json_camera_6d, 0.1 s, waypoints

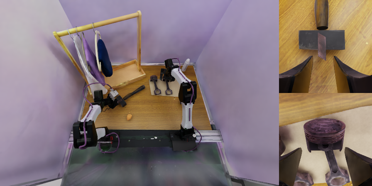R 260 -131 1123, 7 6 100, 99 13 -8, 85. L -197 75 989, 63 -16 76, 63 67 -39, 41. Camera 976, 0 -49 -87
{"right": {"position": [0.260, -0.131, 1.123], "rotation": [0.130, -0.990, 0.047, 0.989, 0.126, -0.081], "gripper": 0.085}, "left": {"position": [-0.197, 0.075, 0.989], "rotation": [0.442, -0.725, -0.528, 0.634, 0.669, -0.387], "gripper": 0.041}}

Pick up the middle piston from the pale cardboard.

{"right": {"position": [0.266, -0.135, 1.144], "rotation": [0.132, -0.991, 0.038, 0.989, 0.129, -0.072], "gripper": 0.085}, "left": {"position": [-0.197, 0.075, 0.989], "rotation": [0.447, -0.726, -0.522, 0.639, 0.668, -0.381], "gripper": 0.040}}
